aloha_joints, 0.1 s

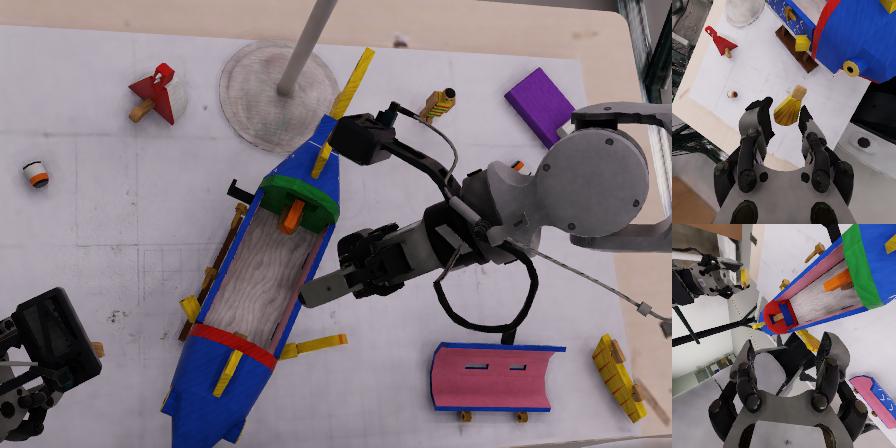R joints 0 -56 -37 -100 40 -2 23, 278 12 189, -17 70 -70, 39 -60 -70, 89. L joints 86 -14 -30 -109 68 1 7, 237 239 132, 45 -57 -68, -87 -45 -20, 33. Camera 147 199 852, 26 -28 -92, -8 -96 27
[1.503, -0.250, -0.524, -1.905, 1.191, 0.026, 0.122, 0.28, 0.003, -0.974, -0.641, -1.737, 0.695, -0.037, 0.399, 0.74]

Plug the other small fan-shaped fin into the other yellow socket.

[1.493, -0.313, -0.521, -1.791, 1.310, 0.053, 0.291, 0.00, 0.003, -0.974, -0.641, -1.737, 0.695, -0.037, 0.399, 0.74]
